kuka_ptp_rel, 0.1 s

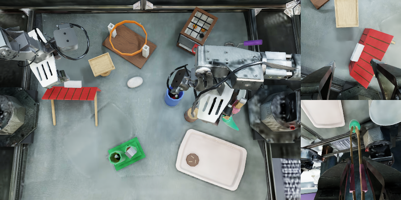R joints -5 -1 4 13 116 23, -20 -224 256, -26 -48 -84, 90 -43 -3, 18. L joints 26 -27 37 0 65 3, 119 238 181, 10 -24 -97, -92 -38 0, 64. Camera -122 -7 845, 21 -2 -98, -1 -100 2

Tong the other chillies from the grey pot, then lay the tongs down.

R: PTP_REL {A1 1.66, A2 0.89, A3 1.36, A4 2.38, A5 -2.30, A6 3.64}
R: GRIP(0.0)
L: GRIP(65.4)
